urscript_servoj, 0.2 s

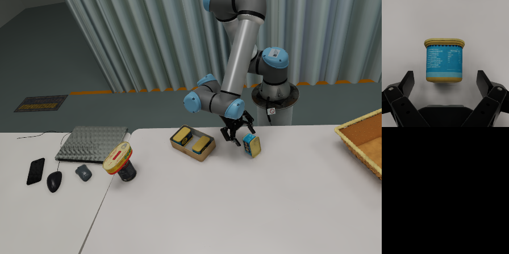R joints 97 -114 -111 -211 -131 111, 393 84 67, 11 67 -73, 99 -16 0, 89. Camera 1020 538 954, -44 -56 -70, -63 75 -20
servoj([1.6887, -1.9824, -1.9422, -3.6792, -2.2895, 1.9446])
rq_move(0)

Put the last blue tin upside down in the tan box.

servoj([1.5736, -2.0973, -1.9500, -3.5804, -2.5219, 1.8549])
